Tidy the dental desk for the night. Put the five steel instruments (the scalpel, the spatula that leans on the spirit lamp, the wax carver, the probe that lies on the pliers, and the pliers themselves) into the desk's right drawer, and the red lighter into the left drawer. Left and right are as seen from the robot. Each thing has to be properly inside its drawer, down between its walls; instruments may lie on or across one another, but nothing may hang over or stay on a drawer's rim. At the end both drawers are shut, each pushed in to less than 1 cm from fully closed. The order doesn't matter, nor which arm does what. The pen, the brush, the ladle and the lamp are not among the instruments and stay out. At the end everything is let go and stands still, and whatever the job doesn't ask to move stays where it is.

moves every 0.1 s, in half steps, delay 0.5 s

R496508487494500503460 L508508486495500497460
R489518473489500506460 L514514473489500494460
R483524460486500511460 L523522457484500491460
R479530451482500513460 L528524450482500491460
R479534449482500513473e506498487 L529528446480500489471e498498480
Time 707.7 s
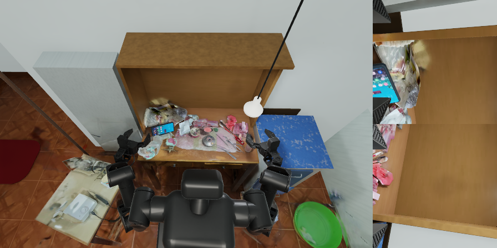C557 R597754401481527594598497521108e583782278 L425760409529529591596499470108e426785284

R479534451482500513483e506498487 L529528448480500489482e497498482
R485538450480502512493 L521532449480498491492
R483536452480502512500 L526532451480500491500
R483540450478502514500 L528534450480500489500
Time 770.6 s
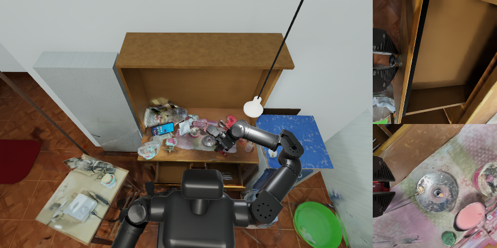C557 R542794387494598521573490568017e609708339 L471827331552571547582443496020e411748227

R433508490496498503490e456520524
R427506491495498505490
R428504495
R428506496496498503490
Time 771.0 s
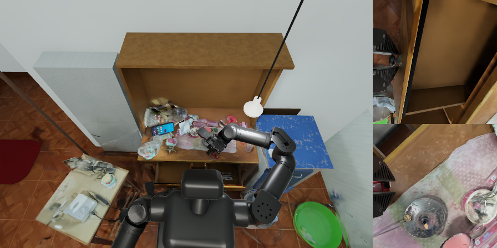C557 R528794383492598519572492569017e602708343 L471827331552571547582443496020e411748227

R430508496
R432508494496500503490
R431508490496498503490
R434510481
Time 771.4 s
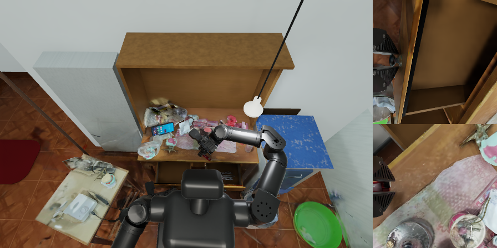C557 R515794381490598518571495570017e593710348 L471827331552571547582443496020e411748227

R434510473496500503490
R442512461e462528505
R448512456e466530504
R448514446
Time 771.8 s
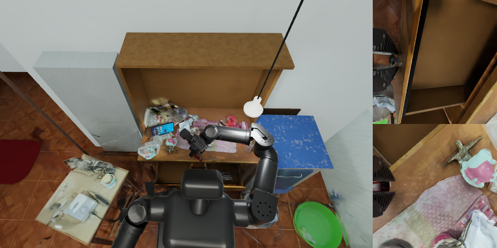C557 R501795380488598515570498571017e582711352 L471827331552571547582443496020e411748227

R453516441
R461528442
R466540443
R474554458
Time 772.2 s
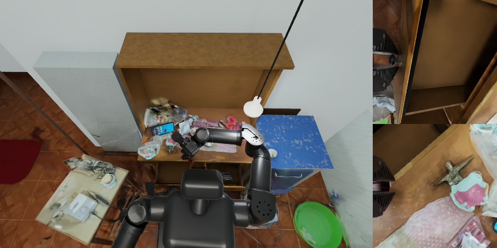C557 R489797374487598515571499571017e574715353 L471827331552571547582443496020e411748227

R482564467
R490570479e488560488
R496574489e493560485
R498574490
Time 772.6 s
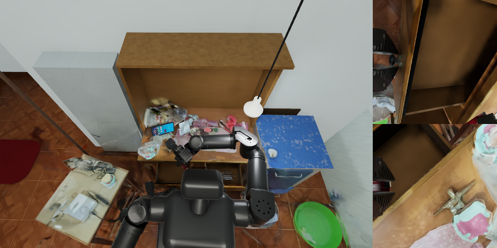C557 R481801364486598515571499571017e569720353 L471827331552571547582443496020e411748227

R500572490
R501566492
R501558494
R499538496e496534487
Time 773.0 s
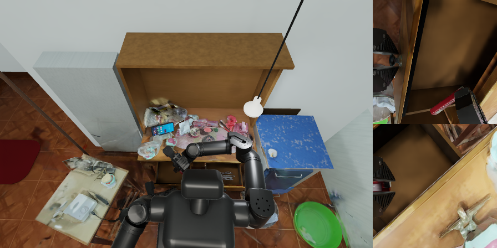C557 R478814361486598515570499571017e565729352 L471827331552571547582443496020e411748227

R499524496e498530488
R497512494498500500514
R499508494500500500512
R499490494500500500510
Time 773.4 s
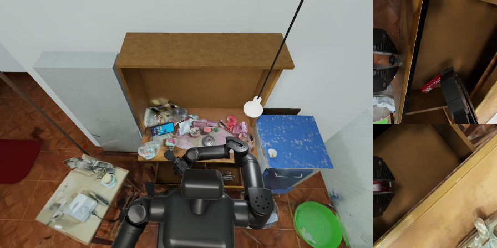C557 R478826360486598514570500571017e564736350 L471827331552571547582443496020e411748227

R499470496
R508436497
R517410491
R524402486e540476507
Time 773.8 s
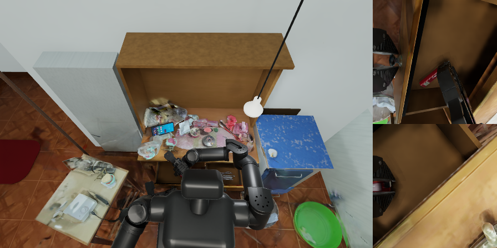C557 R478829360486598514570499571025e564738348 L471827331552571547582443496020e411748227

R531406482e543472504
R518446487
R504482499
hold
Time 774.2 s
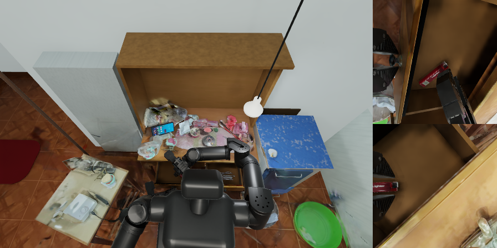C557 R480817358487598514570499571028e567735349 L471827331552571547582443496020e411748227

hold
hold
R512502490501508504472
R527504481501514508472
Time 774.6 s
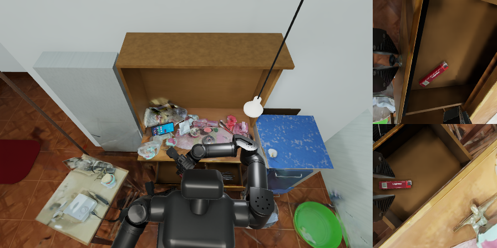C557 R484805356486598514570499571028e573731350 L471827331552571547582443496020e411748227

R543506468502520512481
R552506462504526513500e582518469
R557508455502526514500e585516463
R559508455504524513500
R559508455502526514500
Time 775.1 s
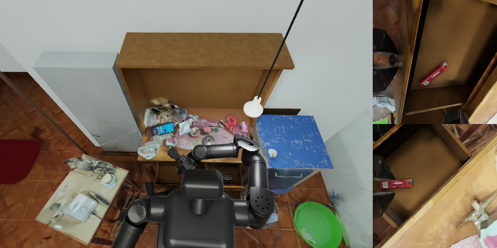C557 R487805355484597516574501568002e578733348 L471827331552571547582443496020e411748227

R558510449500526514500
R559510453502526514500
R558510451502526512500e569516433
R558510451500528512500e566510427
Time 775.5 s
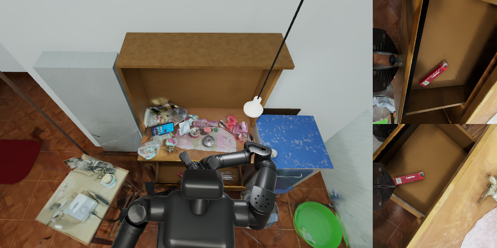C557 R498805349478594525585506552000e594738341 L471827331552571547582443496020e411748227

R558510451500526514500
R560512449502526514500
R560512449500528512500
R558514447498526513500
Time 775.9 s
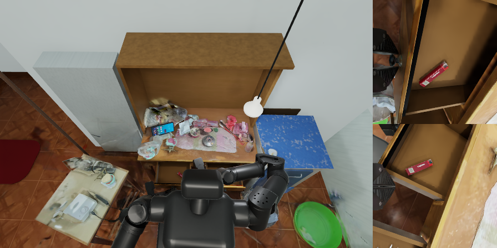C557 R509806342474591534593514534000e610743327 L471827331552571547582443496020e411748227

R558514449500526514500
R558526451500528514500
R559536453500528512500
R551554465497516505500
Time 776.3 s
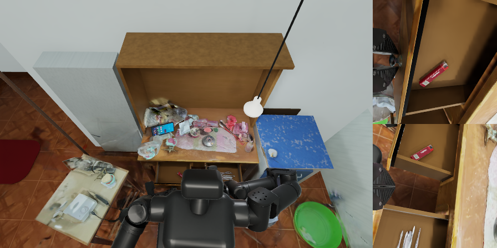C557 R521807334472586543596523516000e622743310 L471827331552571547582443496020e411748227

R540566475494504501500
R533566494
R530568499
R518548511 L500500512
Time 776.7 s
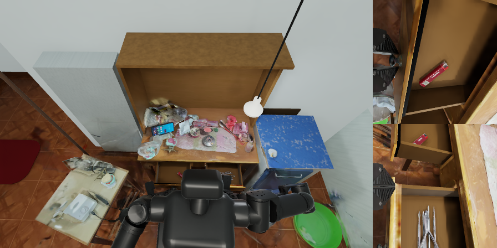C557 R532809328472580552594534498000e630740294 L471827331552571547582443496020e411748227

R510526521e498506498 L501500526
R502506548e499500504 L502500546
R505502562 L502500559
R506496580 L503500564
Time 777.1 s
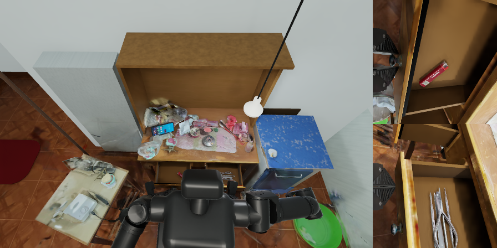C557 R539822326472581551594535495000e632738289 L471827331552571547582443496020e411749228

R507494584506500499500 L503500564
R505494584506500499500 L503500564
R503494583 L503502564
R503494583 L503502564
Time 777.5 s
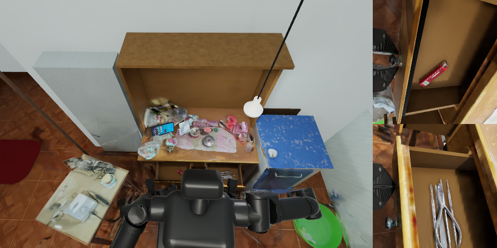C557 R540826332472583549594535495000e632738290 L472827339552572547582443497020e411755234

R503494583 L503502564
R503494583 L503502562e515542560
R504494582 L503502562e517540560
R503492564e492508514 L503500550
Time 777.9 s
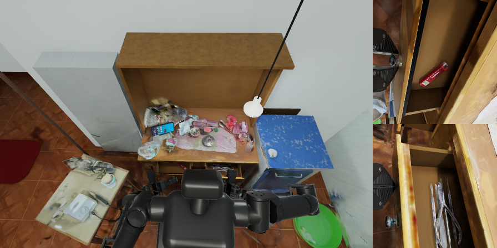C557 R541826346473583549594534495000e632737295 L472827352552571547582443497020e411766245

R502492548e493510507 L502502536
R499498531 L502502522
R500500520 L500502514
R500498514 L501502508500500498519
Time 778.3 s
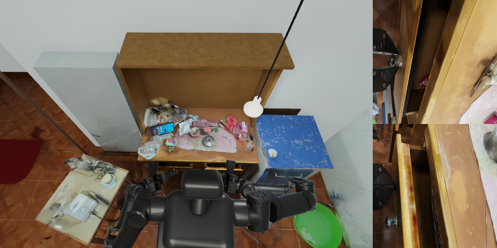C557 R541826360472583549594534495000e630737300 L473827365552571547582443496020e412773256

R500496510 L501502504500500498519
R502488502502502500530 L494496491498500500515
R503480493502502500530 L481494483499498504506
R510454476502500500524 L468468467
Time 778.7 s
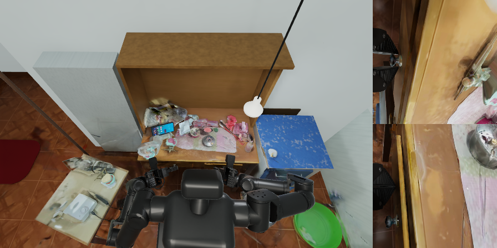C557 R541826366473582550594534496000e630737301 L473827370552571547582443496020e413776261

R517432460500500500509 L461448454
R522420464 L460436458
R523420470 L455444465495498507500
R514452485 L468474479497498505500
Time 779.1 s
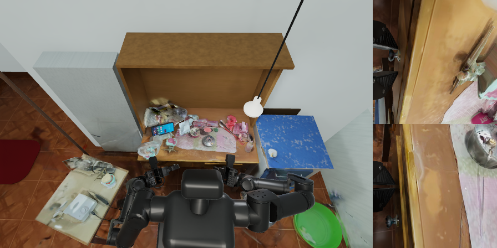C557 R542824366473582551594534495021e631735300 L473824370553569548581441495037e412775260

R504484499 L478506492497500507500
L487518494495500505500
L489516496
L489518496
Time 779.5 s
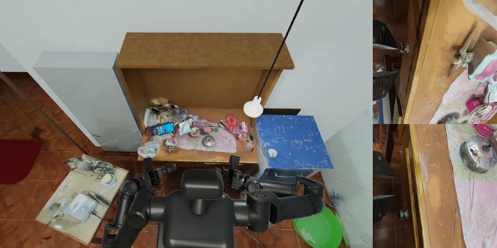C557 R546809358473582550594534495029e635728294 L469808362554569548580440496037e409771256

L489518494
L491514495
L495508497
L496504499
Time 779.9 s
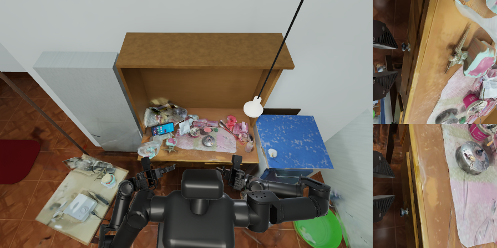C557 R546807358473582551594534495029e636724292 L467807362554569548581441495037e407770255

hold
hold
hold
hold
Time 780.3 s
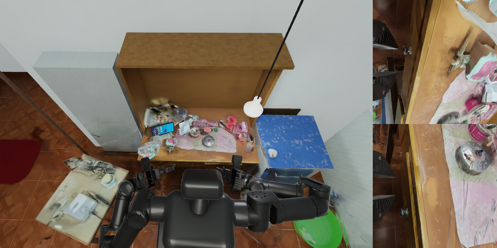C557 R546807358473582551594534495029e636724292 L466809362553571547581442496037e407770255

hold
hold
hold
hold
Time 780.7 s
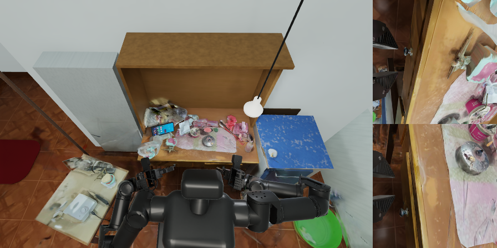C557 R546807358473582551594534495029e636724292 L466809361553571547581442496037e407770255

hold
hold
hold
hold
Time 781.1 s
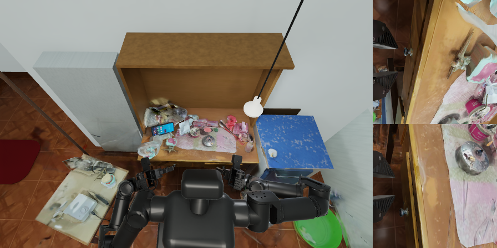C557 R546807358473582551594534495029e636724292 L466809361552571547582442496037e407770255

hold
hold
hold
hold
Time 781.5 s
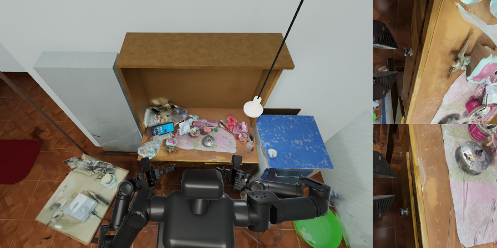C557 R547807358473582551594534495029e636724292 L466809361552571547582442496037e407770255

done
